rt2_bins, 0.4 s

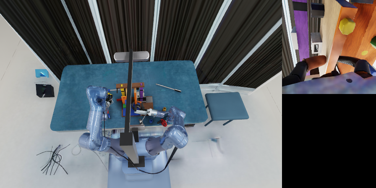R 378 -5 151, 95 26 14, -25 96 -11, 17, tips 4 104 102, -8 122 134, -13 79 74, -29 85 66, -47 88 59. L 453 242 235, 89 16 43, 41 15 -90, 22, tips -3 103 110, 14 126 134, 23 76 91, 36 82 75, 55 87 71. Camera -157 -29 1265, 47 -2 -88, -5 -100 -1

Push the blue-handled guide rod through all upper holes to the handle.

0 128 128 127 128 128 128 255 128 128 128 128 128 128 128 128 128 128 128 128 128 128 128 130 127 125 128 128 129 186 128 128 128 128 128 128 128 128 128 128 128 128 128 128 128
